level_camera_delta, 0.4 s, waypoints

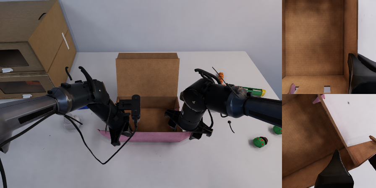R 135 513 275, 1 100 9, 87 4 -49, 52. L -48 509 270, 38 92 -2, -1 -2 -100, 2. Camera 575, -1 76 65, 100 1 0

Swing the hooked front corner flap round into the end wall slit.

R502499509502471497480 L500500500500500500498
